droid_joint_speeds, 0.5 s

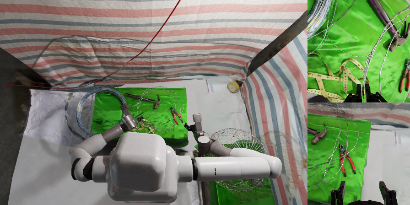R joints 10 85 -77 -123 71 -8 -37, 283 -305 205, 64 9 -76, 14 -99 0, 70. L joints -15 29 60 -99 -110 -2 61, 326 56 122, 31 -23 -92, 52 -77 37, 8. Camera 24 -44 1420, 32 0 -95, 0 -100 0

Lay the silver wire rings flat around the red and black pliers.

[0.00, 0.00, 0.00, 0.00, 0.00, 0.00, 0.00, 0.00, 0.06, -0.66, 0.25, 0.49, 0.35, -0.40, 0.04, 1.00]
